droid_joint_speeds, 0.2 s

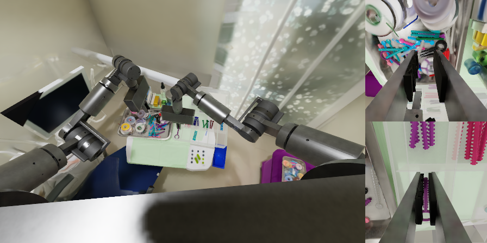R joints 150 -101 -122 -33 16 95 60, 522 -15 30, 4 -1 -100, -28 -96 0, 6. L joints 34 93 -55 -58 -32 107 -125, 595 152 118, -5 -16 -99, 96 -28 0, 16. Torso joints 361. Base. Head -5 58. Camera 64 -6 816, 53 -4 -85, -8 -100 -1

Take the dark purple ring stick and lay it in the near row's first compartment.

[0.00, 0.00, 0.00, 0.00, 0.00, 0.00, 0.00, 0.94, 0.00, 0.00, 0.00, 0.00, 0.00, 0.00, 0.00, 0.85, 0.000, 0.000, 0.000, 0.00, 0.00, 0.00]
